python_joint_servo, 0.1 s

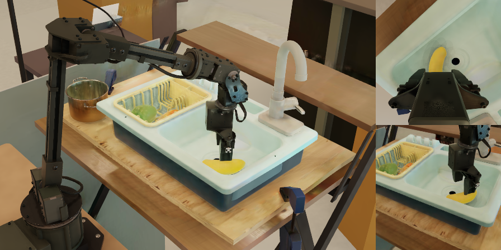R joints -15 9 13 1 66 -160, 316 -82 86, 1 2 -100, 59 81 2, 45. Camera -275 -656 665, 55 63 -54, 76 -65 1
arm.servo_j([-0.257, 0.162, 0.228, 0.023, 1.159, -2.790])
arm.gripper.move(0.045)

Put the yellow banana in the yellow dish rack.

arm.servo_j([-0.260, 0.166, 0.227, 0.011, 1.162, -2.796])
